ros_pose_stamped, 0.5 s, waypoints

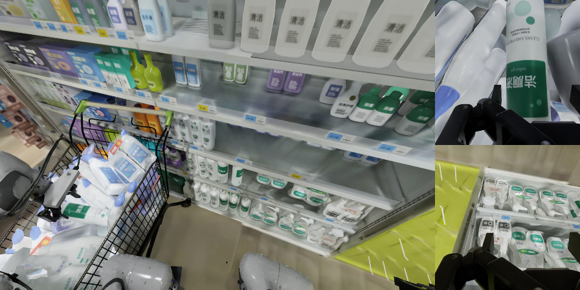R -16 -630 454, 40 -7 -91, 16 99 0, 89. L 204 553 433, 5 -6 -100, -100 2 -5, 83. Camera -88 -55 1134, 68 3 -73, 3 -100 -1
right_pose: {position: {x: -0.0160, y: -0.6298, z: 0.4544}, orientation: {x: 0.077, y: 0.975, z: -0.018, w: 0.207}}
right_gripper: {position: 0.0886}
left_pose: {position: {x: 0.2037, y: 0.5532, z: 0.4331}, orientation: {x: 0.698, y: -0.715, z: 0.040, w: 0.005}}
left_gripper: {position: 0.0832}

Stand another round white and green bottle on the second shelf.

right_pose: {position: {x: -0.0161, y: -0.6296, z: 0.4544}, orientation: {x: 0.076, y: 0.975, z: -0.018, w: 0.206}}
left_pose: {position: {x: 0.2084, y: 0.5464, z: 0.3431}, orientation: {x: 0.699, y: -0.714, z: 0.028, w: -0.006}}
left_gripper: {position: 0.0835}
